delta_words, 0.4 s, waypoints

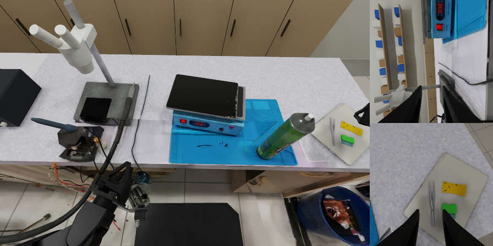R 576 445 285, 25 79 56, 92 -1 -40, 32. L -158 459 121, 34 17 93, -6 98 -16, 29. Base. Camera 587, 0 86 50, 100 0 0

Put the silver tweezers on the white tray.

done
